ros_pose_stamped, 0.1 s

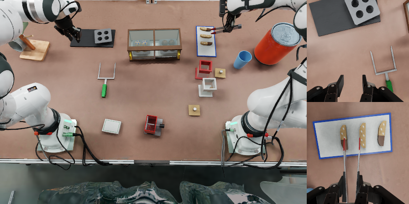R 609 -470 135, 1 -1 -100, 99 -12 1, 33. L 427 416 241, 0 0 -100, -25 -97 0, 41. Camera -234 -27 1034, 36 1 -93, 1 -100 -1
right_pose: {position: {x: 0.6091, y: -0.4705, z: 0.1351}, orientation: {x: 0.749, y: 0.663, z: 0.000, w: 0.004}}
right_gripper: {position: 0.0326}
left_pose: {position: {x: 0.4267, y: 0.4156, z: 0.2415}, orientation: {x: -0.992, y: 0.126, z: 0.000, w: 0.002}}
left_gripper: {position: 0.0406}

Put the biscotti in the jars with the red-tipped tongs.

right_pose: {position: {x: 0.6343, y: -0.4704, z: 0.1137}, orientation: {x: 0.746, y: 0.665, z: 0.026, w: -0.025}}
right_gripper: {position: 0.0320}
left_pose: {position: {x: 0.4265, y: 0.4156, z: 0.2415}, orientation: {x: -0.992, y: 0.126, z: 0.000, w: 0.002}}
left_gripper: {position: 0.0399}
